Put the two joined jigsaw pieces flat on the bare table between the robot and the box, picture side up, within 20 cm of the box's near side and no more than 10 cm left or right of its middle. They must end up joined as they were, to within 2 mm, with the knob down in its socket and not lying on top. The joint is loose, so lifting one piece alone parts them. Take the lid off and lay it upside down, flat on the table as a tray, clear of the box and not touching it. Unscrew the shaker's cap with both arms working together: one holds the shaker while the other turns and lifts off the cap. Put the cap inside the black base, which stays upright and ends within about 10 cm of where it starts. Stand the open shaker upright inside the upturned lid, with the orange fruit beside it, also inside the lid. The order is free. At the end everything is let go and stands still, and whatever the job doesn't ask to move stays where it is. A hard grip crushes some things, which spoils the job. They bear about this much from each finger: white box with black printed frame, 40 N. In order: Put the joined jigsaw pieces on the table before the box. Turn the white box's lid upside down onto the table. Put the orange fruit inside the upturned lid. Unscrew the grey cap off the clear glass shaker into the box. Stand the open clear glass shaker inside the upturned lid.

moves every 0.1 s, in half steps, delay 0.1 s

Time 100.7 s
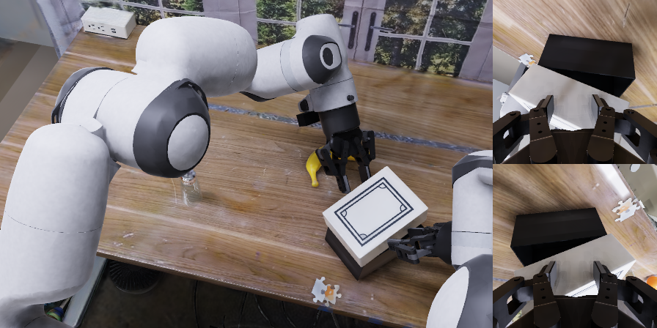C553 R572714365457577547416484448046e556582269 L554714396528569434583517552047e462621357

R489446506 L506452468
R491458506 L508464468
R491468506 L508474466
R491478506 L508486466494498499500
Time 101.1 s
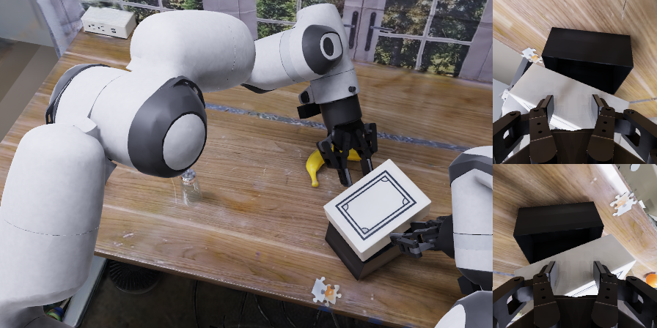C553 R572709365458577547416486448046e554582263 L554709396528570434583517553047e462619356

R491486506 L508492468494498499500
R489488508 L506494468494498499500
R489488508 L507494470
R492486510 L509492470
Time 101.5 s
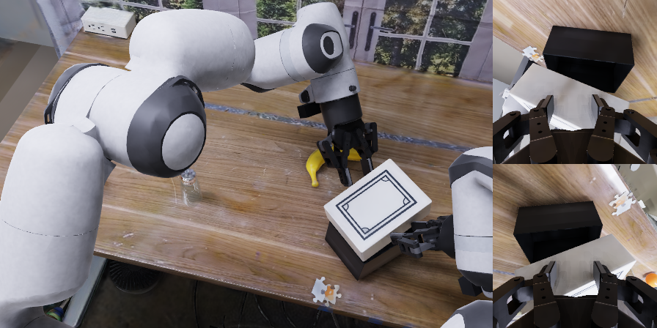C553 R572708365458577547416486448046e553582261 L554708395528570434583517553047e461618356

R492486510 L509492470
R492486510 L509492470
R492486510 L509492470
R492486510 L509492470
R492486510 L509492470
R492486510 L509492470
R492486510 L509492470
R486476515501498506500 L502482475496496499500
R481466520 L496472478496494499500
R466456535501492506500 L476460490496490499500
R452448549501488506500 L458452502496486499500
R438448562502482502500 L439452513499480496500
R428452570506480497500 L428456517504478491500
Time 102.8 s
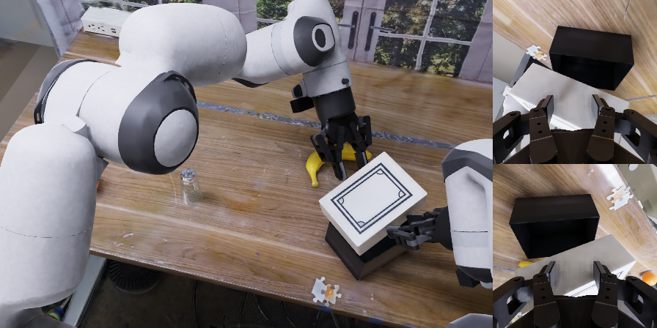C553 R569704368457577546417486445046e552582260 L550704398530569434582517555047e459615355

R430462564508480497500 L433466512506480489500
R428468564509480494500 L431474513512478486500
R429474566513480492500 L432480515515478483500
R424476571514480489500 L428482519517476481500
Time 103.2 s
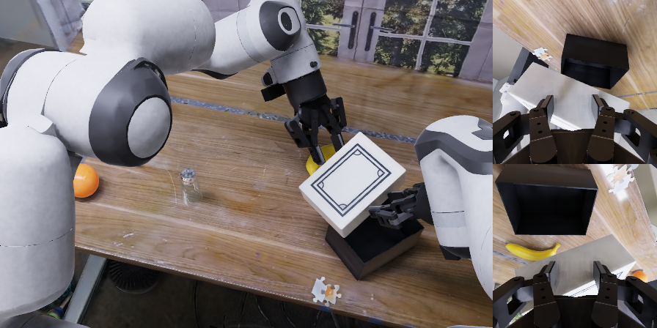C553 R560698375455577545423491437046e551582260 L539699403539569439576513563047e451608351

R418480576518478489500 L423482522519476480500
R415484579521476490500 L419482525521474480500
R415490579521476490500 L421482525521474482500
R413496579523474492500 L421482525523474482500
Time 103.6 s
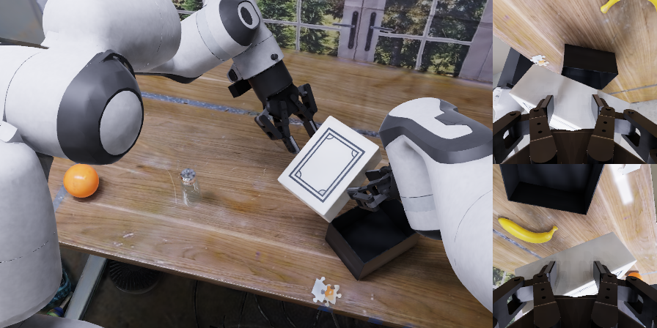C553 R550694383456577547429502430046e550582261 L526696409551568448570502571047e444601345

R413500579525474493500 L421482525523474482500
R413502579525474493500 L423482522523476482500
R413504579526474495500 L423484522525476479500
R411506579528474495500 L423484522527476479500
